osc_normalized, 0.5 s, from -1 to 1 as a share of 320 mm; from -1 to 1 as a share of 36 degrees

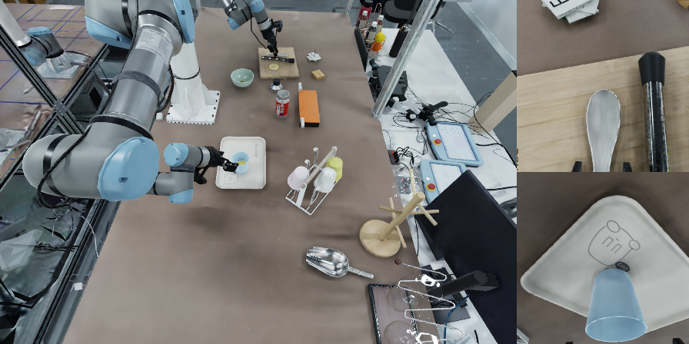R 259 -462 127, 46 52 -72, -75 66 0, 87. L 435 504 42, 42 -7 -91, -14 -99 1, 40. Camera 413 -1138 1000, -3 58 -81, 100 6 0

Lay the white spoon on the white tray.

[-0.001, 0.001, 0.000, 0.000, 0.000, 0.000, -1.00, 0.008, -0.003, -0.016, 0.005, -0.009, 0.001, 0.99]
